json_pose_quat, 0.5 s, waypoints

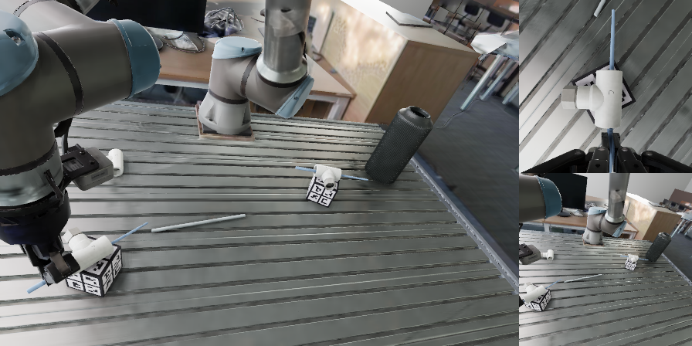R 510 -316 87, 0 1 -100, 80 60 0, 5. Camera 774 -192 519, -70 32 -64, 22 95 23
{"arm": {"position": [0.510, -0.316, 0.087], "rotation": [0.002, -0.445, -0.895, -0.002], "gripper": 0.005}}

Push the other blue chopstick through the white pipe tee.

{"arm": {"position": [0.506, -0.310, 0.087], "gripper": 0.000}}
